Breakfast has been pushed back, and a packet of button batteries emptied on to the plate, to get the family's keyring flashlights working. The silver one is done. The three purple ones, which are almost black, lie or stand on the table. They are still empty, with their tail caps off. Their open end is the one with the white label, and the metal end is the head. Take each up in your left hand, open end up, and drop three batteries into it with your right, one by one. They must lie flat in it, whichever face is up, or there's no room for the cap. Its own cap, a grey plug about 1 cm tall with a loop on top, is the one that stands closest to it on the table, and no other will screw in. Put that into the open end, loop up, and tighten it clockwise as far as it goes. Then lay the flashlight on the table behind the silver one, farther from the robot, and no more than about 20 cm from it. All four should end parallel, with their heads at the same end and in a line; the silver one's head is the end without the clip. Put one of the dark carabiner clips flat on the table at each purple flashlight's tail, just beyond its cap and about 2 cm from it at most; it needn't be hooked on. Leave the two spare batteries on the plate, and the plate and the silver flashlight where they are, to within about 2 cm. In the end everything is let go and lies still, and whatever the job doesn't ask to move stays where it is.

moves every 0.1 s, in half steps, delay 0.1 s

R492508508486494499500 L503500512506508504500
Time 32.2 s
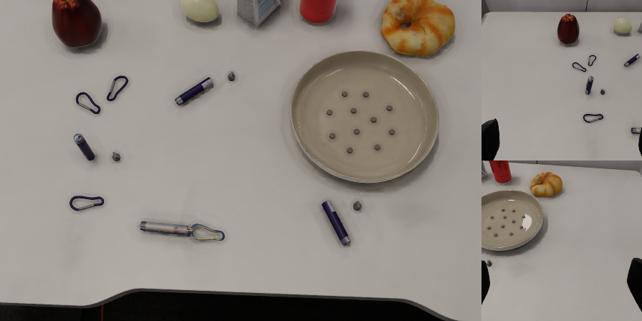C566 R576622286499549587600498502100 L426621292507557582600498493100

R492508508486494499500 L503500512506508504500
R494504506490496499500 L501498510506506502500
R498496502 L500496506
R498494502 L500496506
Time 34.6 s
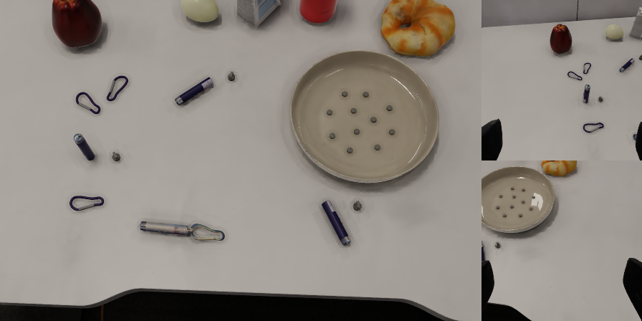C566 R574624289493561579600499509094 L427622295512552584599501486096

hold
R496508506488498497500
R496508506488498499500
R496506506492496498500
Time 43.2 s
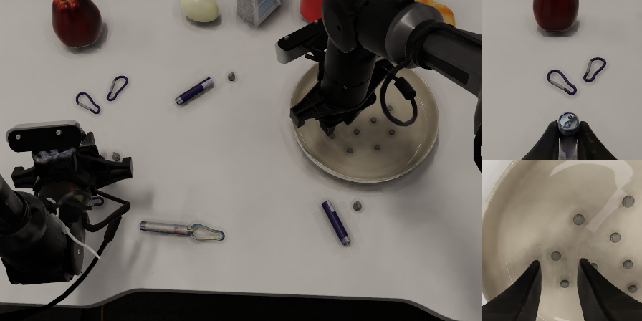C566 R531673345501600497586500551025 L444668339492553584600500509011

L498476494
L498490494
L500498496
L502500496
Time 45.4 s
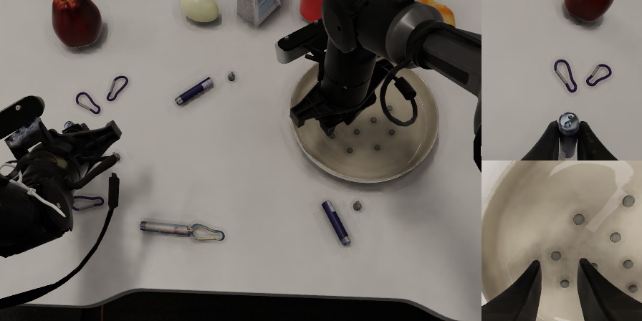C566 R531673345501600497586500551025 L444667340495569572584465540011

L496506504486470461490
L496506504486470461490
L496508502484470461490
L498508504484470461490
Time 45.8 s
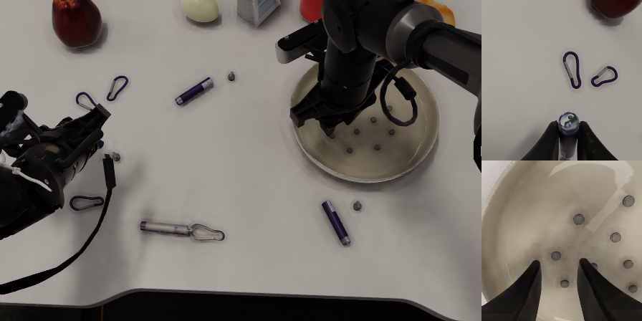C566 R531673345501600497586500551025 L444668340498575566567452556011

L498506504484468463490
L498506504484470463490
L498506504482470463490
L498506502482468463490
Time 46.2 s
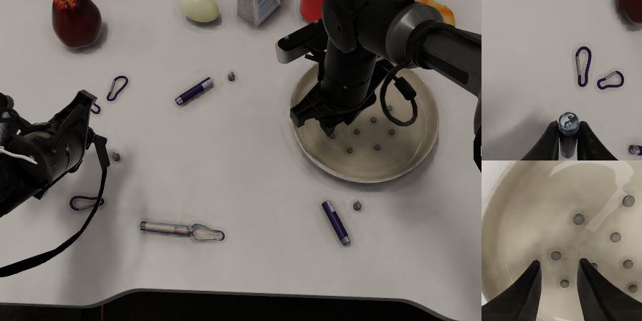C566 R531673345501600497586500551025 L444669340504581559545446571011

L498506504482470465490
L498506504482470465490
L498506504480468463490
L498506502478470465490
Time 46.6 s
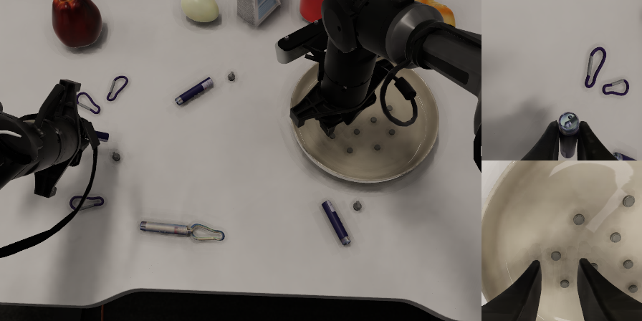C566 R531673345501600497586500551025 L444669341510585552521447582011

L498508502478472465490
L498512500476472467490
L500514500474470465490
L500516498474468465490
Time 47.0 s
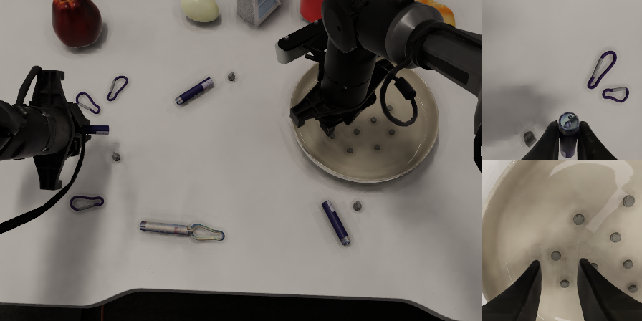C566 R531673345501600497586500551025 L444669342518587546502453588011

L500516498472468465490
L500516498472470465490
L500516498470470466490
L500516498470472468490
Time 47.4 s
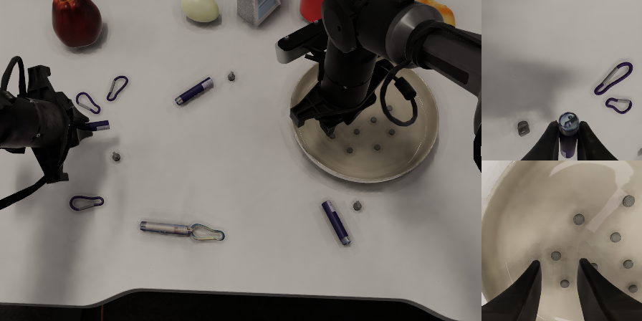C566 R531673345501600497586500551025 L444670343528588538477468592011

L500516498470472466490
L500516498470472466490
L500520496468472466490
L502522498468472466490
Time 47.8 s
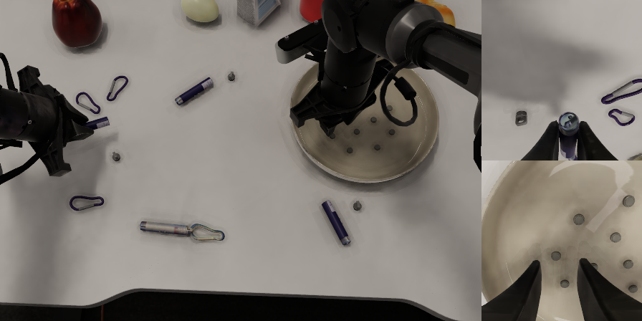C566 R531673345501600497586500551025 L444672344538588530459487590011

L502524496477480475490
L502524496485486483490
L502524496491492490490
L500522496494496494490
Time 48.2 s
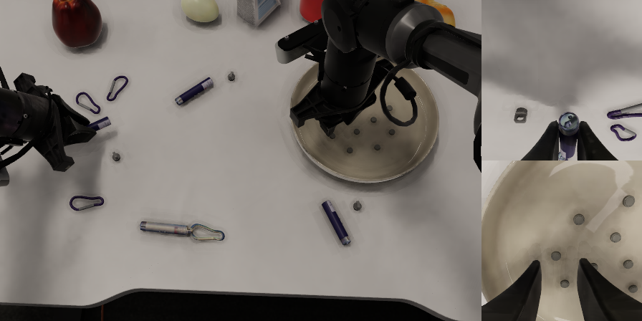C566 R531673345501600497586500551025 L444674344544586526450499586011

L500518494496498496490
L498514494
L498512492
L497512490
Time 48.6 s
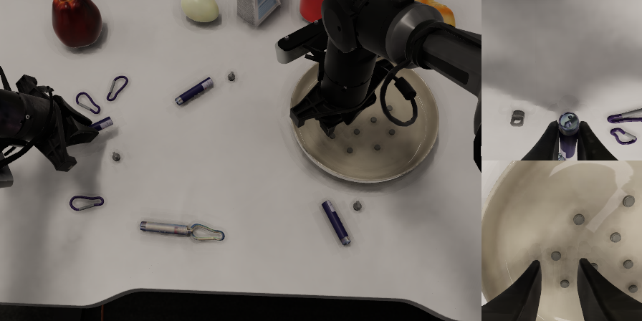C566 R531673345501600497586500551025 L445675344545585527450499586011

L497512490494498498490
L497510490
L500506492
L502504494
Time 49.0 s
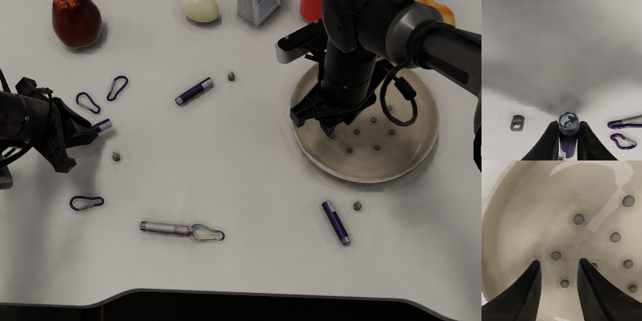C566 R531673345501600497586500551025 L444676344545586526449501586011

L502502496
hold
hold
hold
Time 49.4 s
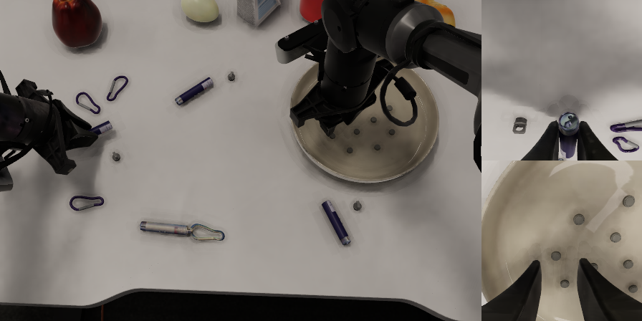C566 R531673345501600497586500551025 L444676343545586525449501586011

L500506500
L500512500
L500516500
L498514502
L498514502
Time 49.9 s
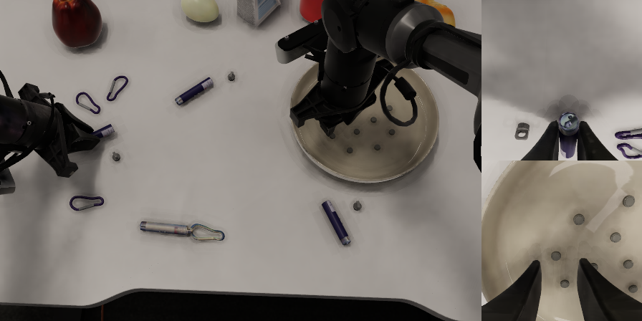C566 R531673345501600497586500551025 L445678343546585524449503586011

L496514504
L496516504
L494518504
L492520504
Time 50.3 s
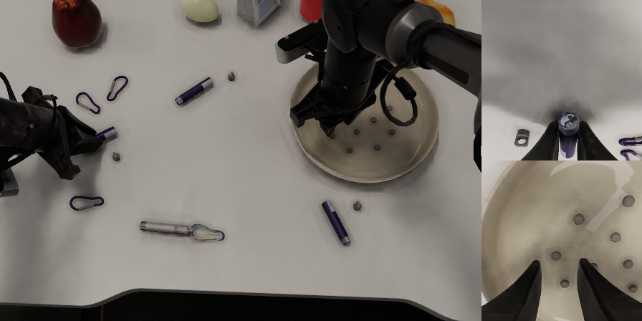C566 R531673345501600497586500551025 L445680343547585525449503586011

L500500500500500500490
L500500500
hold
hold
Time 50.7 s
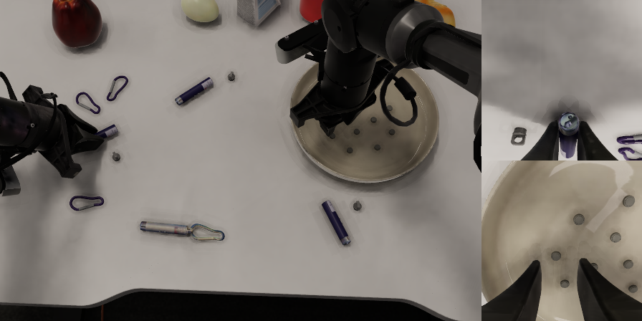C566 R531673345501600497586500551025 L446680343548584525449503586011

hold
L498502500502502502515
L498502500502502502515
L498502500502502502512
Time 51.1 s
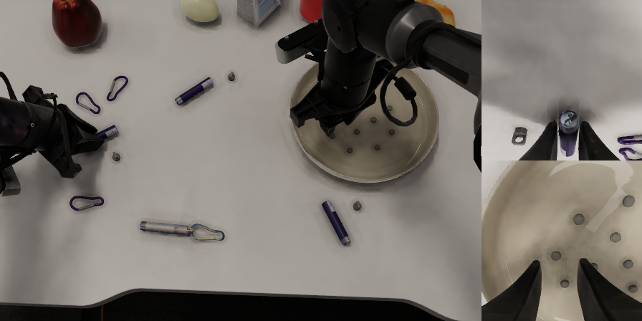C566 R531673345501600497586500551025 L446679343548584525449503586019

hold
hold
hold
hold
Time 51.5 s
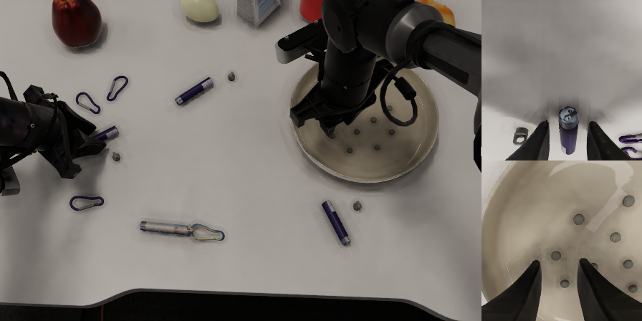C566 R531673345501600497586500551025 L446679343548584525450503587025

L498482500
L498464500
L498460500504512504500
L500462504510526507500
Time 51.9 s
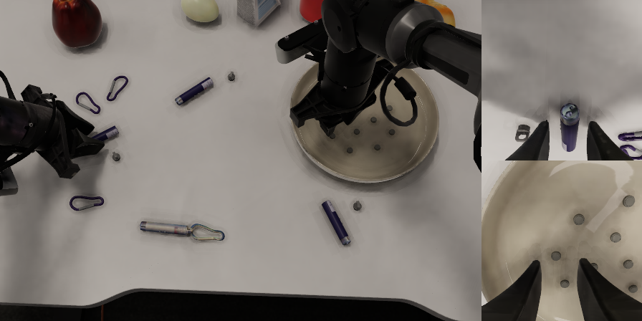C566 R531673345501600497586500551025 L445678343547585524450503587025

L504470506514540507500
L506472508519544509500
L506476508519548509500
L506478508519550511500
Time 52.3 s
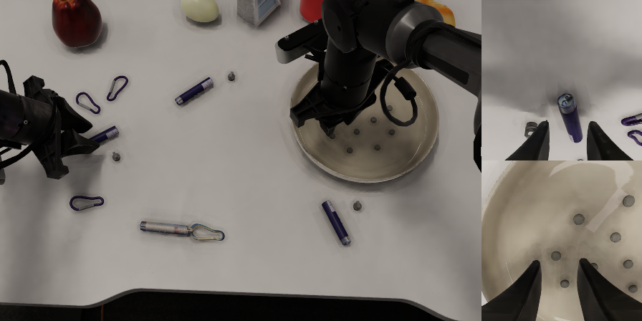C566 R531673345501600497586500551025 L445676342546587520470495595025

L506480508519550511500
L506482506517550509500
L508484504517550509500
L508486504517552509500
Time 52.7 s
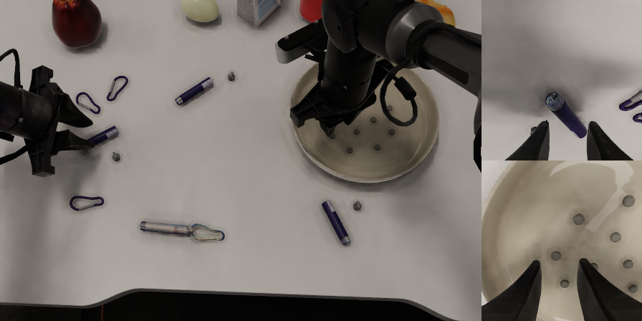C566 R531673345501600497586500551025 L444675343545588516495485599025

L508488502515552511500
L508490502515552511500
L508490502513552509500
L508492502513552509500
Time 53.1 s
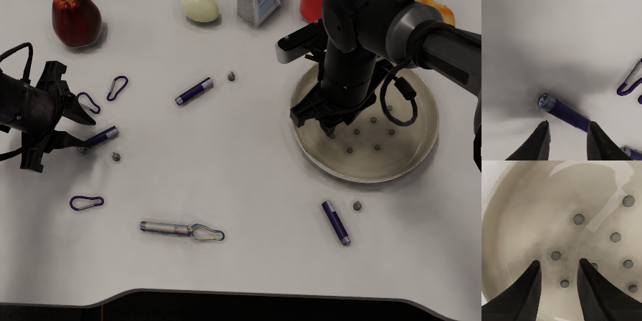C566 R531673345501600497586500551025 L444674343543590511519479596025

L506492502513552509500
L506492500513552509500
L506492502511552509500
L506492502511550511500
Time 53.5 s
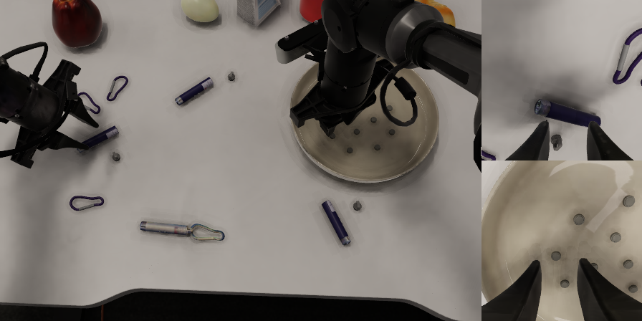C566 R531673345501600497586500551025 L444675343540592505547474584025

L504492502511550511500
L504492500511552509500
L504492502508536506500
L504490502504522504500
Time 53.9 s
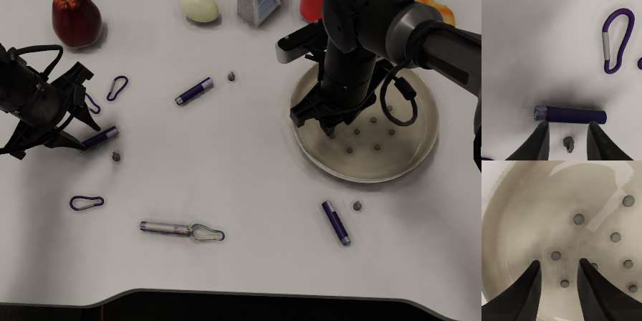C566 R531673345501600497586500551025 L444675342536593501568474569025

L504490502502510500500
L504490504500506500500
L506490504
L506490504
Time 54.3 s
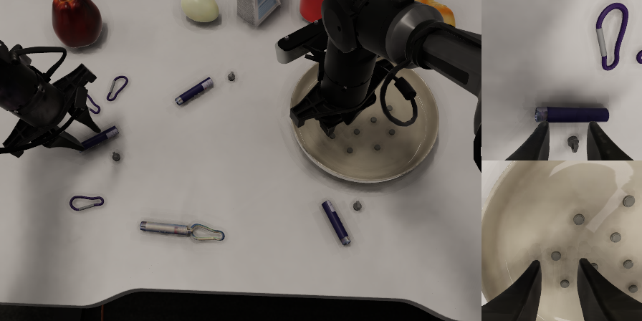C566 R531673345501600497586500551025 L444675342535594500570474567025

L504492502
L502494502
L500496502
L500496502504514504500
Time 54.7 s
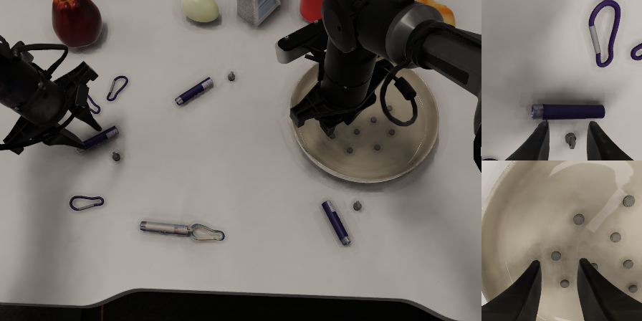C566 R531673345501600497586500551025 L445674343535594499571474565025

L500498500506528506500
L500498500508540508500
L500500500509546510500
L500502498509548512500
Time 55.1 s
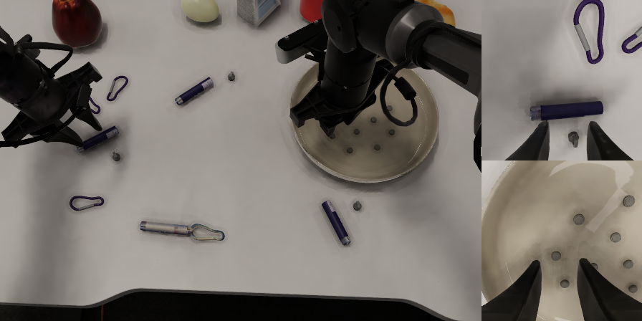C566 R531673345501600497586500551025 L445673343532595497582474551025

L498504498507550512500
L498504498507550512500
L498504498507550510500
L498504498507550510500
